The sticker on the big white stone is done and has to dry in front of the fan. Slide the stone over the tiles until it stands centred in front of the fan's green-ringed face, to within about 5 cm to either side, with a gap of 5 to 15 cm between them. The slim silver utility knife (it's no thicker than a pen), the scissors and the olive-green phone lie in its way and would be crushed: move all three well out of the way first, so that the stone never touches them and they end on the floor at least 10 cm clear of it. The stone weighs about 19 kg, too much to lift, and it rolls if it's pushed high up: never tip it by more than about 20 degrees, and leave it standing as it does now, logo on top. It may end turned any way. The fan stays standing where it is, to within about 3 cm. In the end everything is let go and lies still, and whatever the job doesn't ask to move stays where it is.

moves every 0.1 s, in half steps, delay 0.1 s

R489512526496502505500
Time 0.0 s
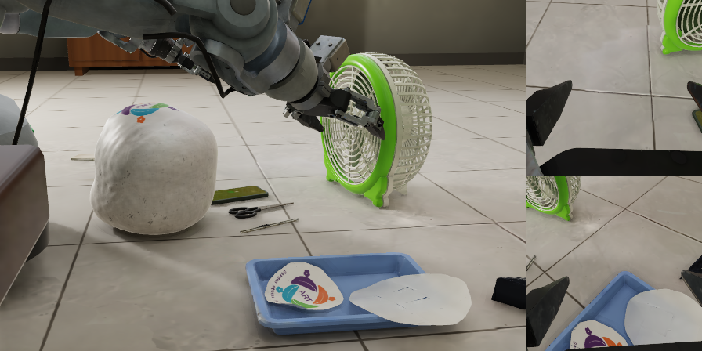C514 R536540472554555563577498437102e408475408 L471544657580557518522500403101e340499588

R477522551490504511500
R472520564491504512500
R474518565492504510500
R472524564490504511500
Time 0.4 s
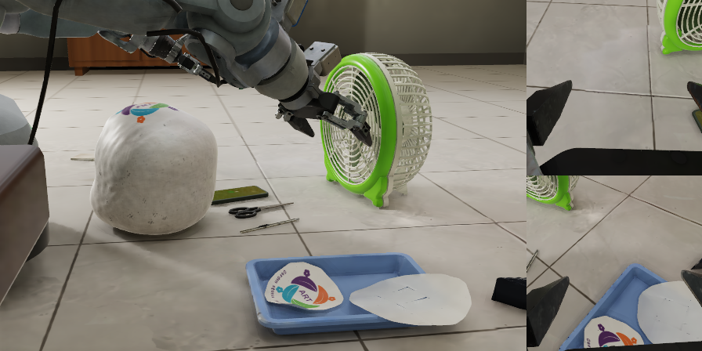C514 R532544480552563557575499434102e408477410 L471544657580557518522500403101e340499588

R470524570490502511500
R484510550495502507500
R482512549495502509500
R478524554490504511500e523512513
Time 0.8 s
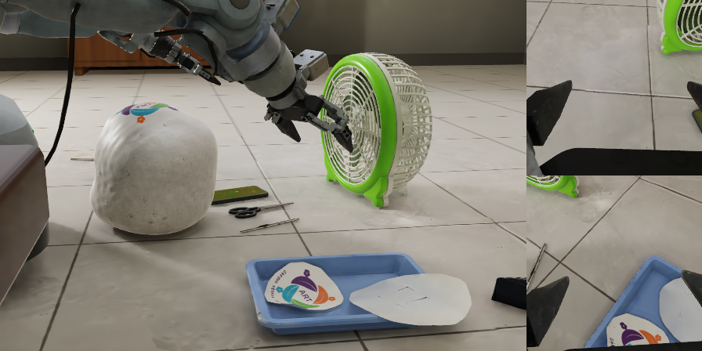C514 R527549490548571551573500431102e409481414 L471544657580557518522500403101e340499588

R472526571491504512500e529516519
R481516546494502506500
R483516547494502506500
R477526553490504511500
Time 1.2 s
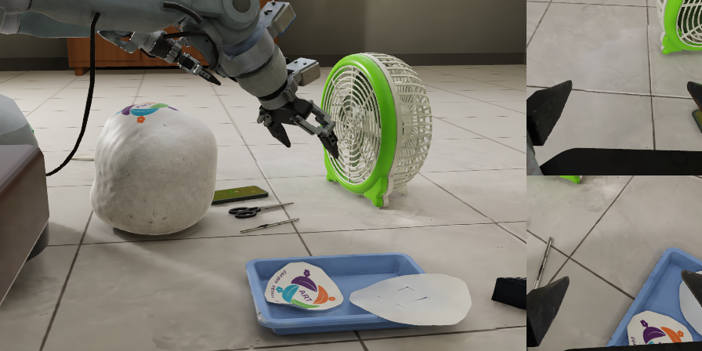C514 R523554501545577545570501428102e415482416 L471544657580557518522500403101e340499588

R469530563487500512500e628442470
R476522542491498507500e585464488
R479522541491498507500
R478528549489504513500
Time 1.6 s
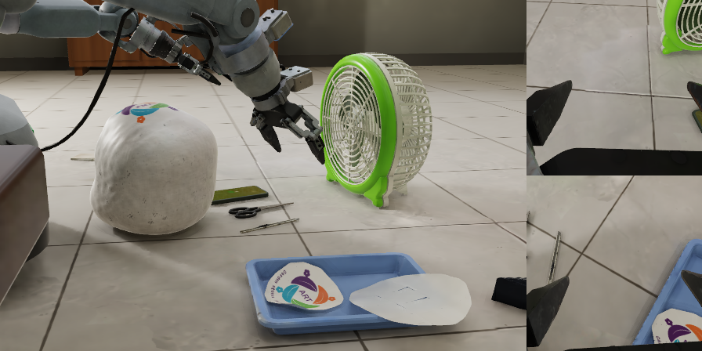C514 R519559510540583539568502427102e434474412 L471544657580557518522500403101e340499588

R475530563487504512500e599488538
R488518538490500505500
R486520538491500507500
R479532548489506513500e564506553
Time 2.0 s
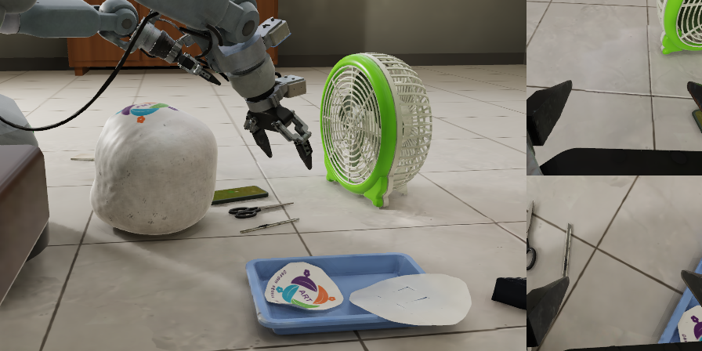C514 R514564520535588532565502424102e448473418 L471544657580557518522500403101e340499588

R474532565489504513500
R489518541492500505500
R488520538492502505500e540506548
R482532544488506510500e547508564
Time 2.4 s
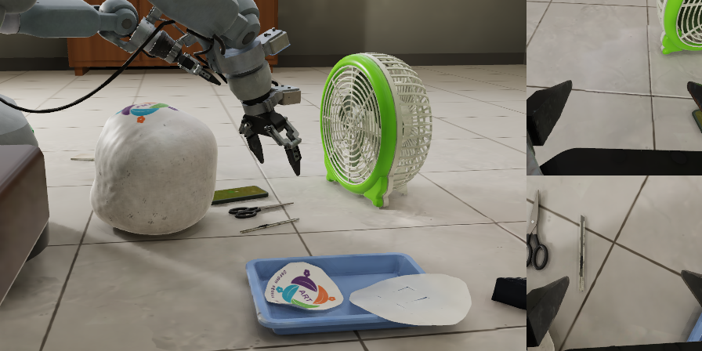C514 R510570529528593525563502422102e457476429 L471544657580557518522500403101e340499588

R477530558490502511500
R488522538493502508500
R492520527494504506500e529498542
R493518525494502506500e532492541
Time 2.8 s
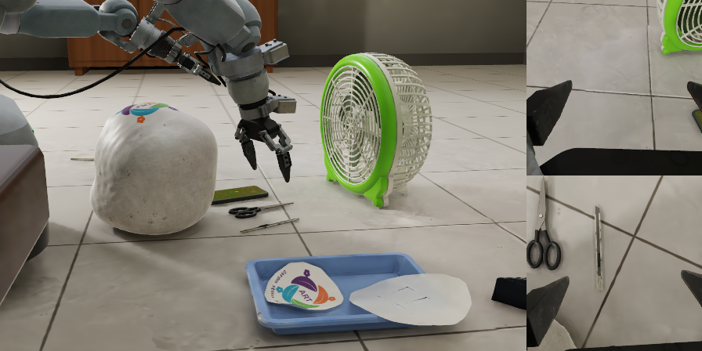C514 R505575538522596518560502420102e463478441 L471544657580557518522500403101e340499588

R493514525494500504500
R496512518495502502500
R493512512495502502500e525488526
R496510511e534478525
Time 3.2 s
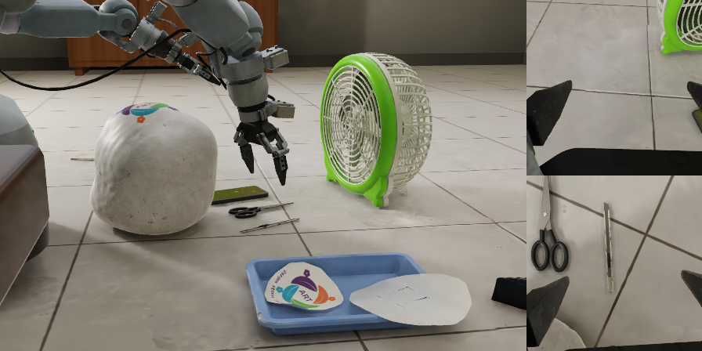C514 R503578543519597515559501419102e467478448 L471544657580557518522500403101e340499588

R503506510496500501500
R498508512
R495508513497500503500e523484523
R495506507e531474520
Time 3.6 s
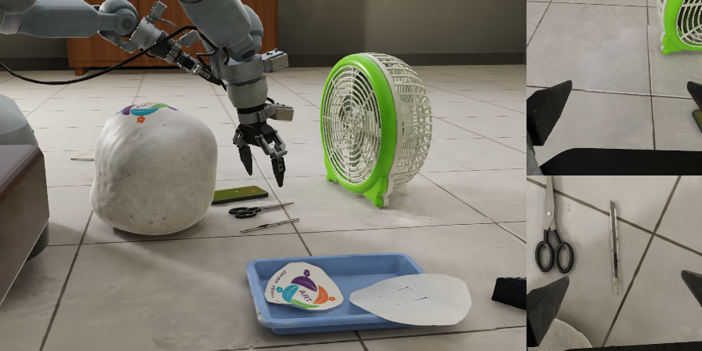C514 R502580545517598513558500419102e471476452 L471544657580557518522500403101e340499588

R505500504
hold
hold
hold
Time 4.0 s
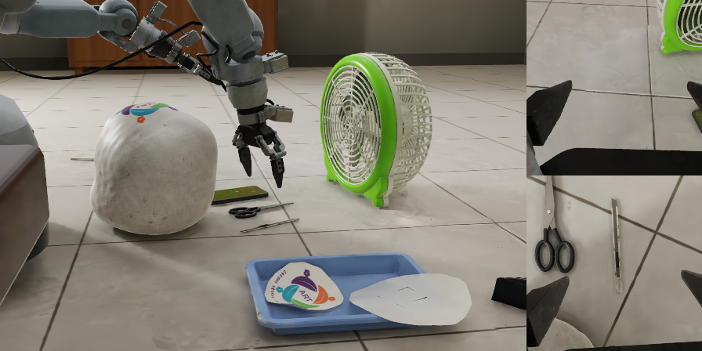C514 R502580546517598512558500419102e475473454 L471544657580557518522500403101e340499588

hold
R501522503500500500472
R502544507500500500472
R501556503499500502460
R500558500499500502468e512496532
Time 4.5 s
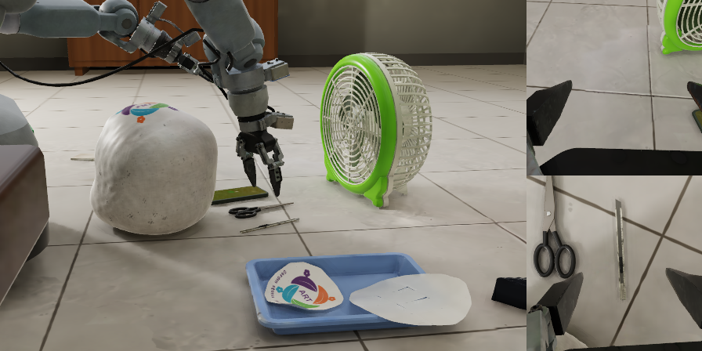C514 R502585547517598513559500419074e474474457 L471544657580557518522500403101e340499588

R505558498498502499460e515492535
R511554500496500499472
R511550500498500499484
R509546499498500499495
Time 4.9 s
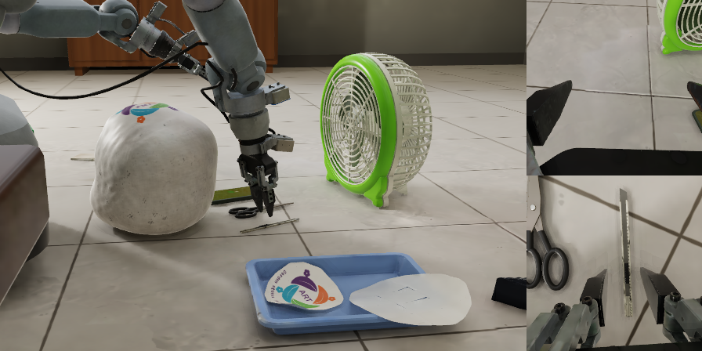C514 R503596549516598513558501419031e475475463 L471544657580557518522500403101e340499588

R505534493
R501520496e509492516
R503508497500500500471e511488510
R503504497499498497471
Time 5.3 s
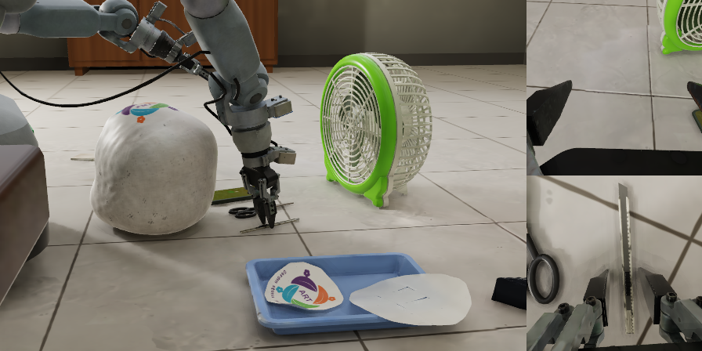C514 R504601549516598512558501419023e475475467 L471544657580557518522500403101e340499588

R499502496498500499482
R499502497500500500492
R499502497500500500492
R499502496500500500492
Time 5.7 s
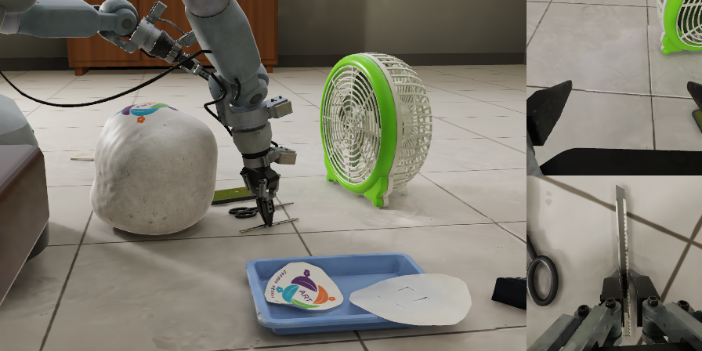C514 R504602549516598512558500419009e476475467 L471544657580557518522500403101e340499588

R505478491
R512456485
R534436476500504500492
R548428468501508498492
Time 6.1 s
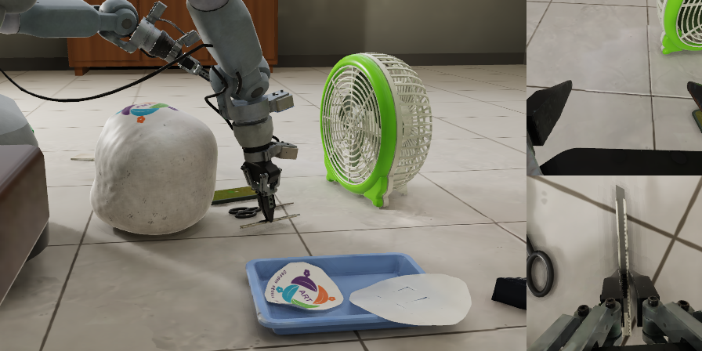C514 R505597546516598511558500418009e477472464 L471544657580557518522500403101e340499588

R537454479e523464472
R511482498e515480495
R496496505
R499498504
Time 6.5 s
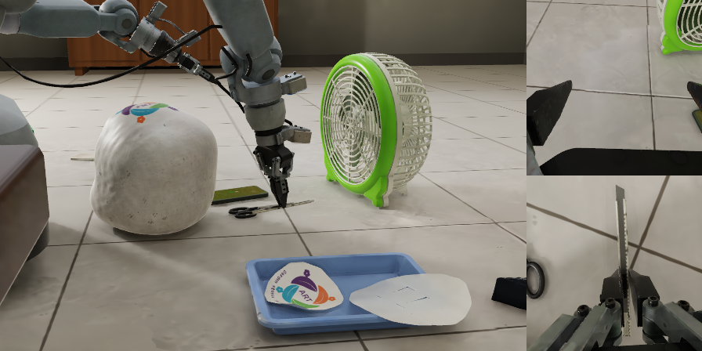C514 R511590542517598510555499417009e481467459 L471544657580557518522500403101e340499588

R501498504
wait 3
R521494482502504501492
R544488461502510501492
R550486454498512499492
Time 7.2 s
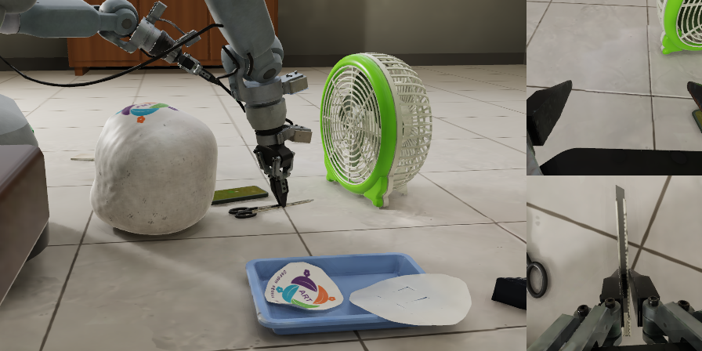C514 R512589541517598512554501416009e481466458 L471544657580557518522500403101e340499588

R549492458498514499492
R549500458500514500492e510480489
R552502451498514499492e512476490
R555508448499512497492
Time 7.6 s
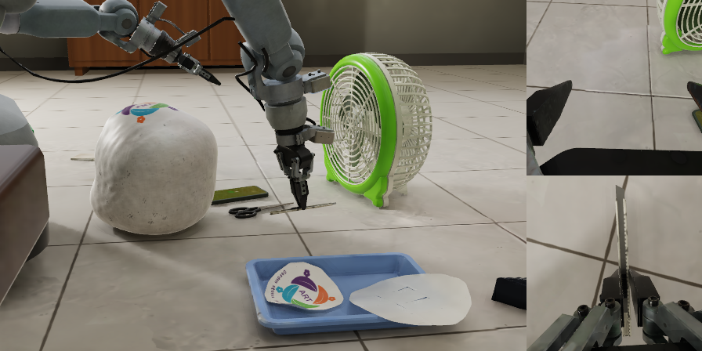C514 R522588532517598510546501411009e482463455 L471544657580557518522500403101e340499588

R554514451500514500491
R549516446498514499491
R548522449498514499492
R547528451498516499491
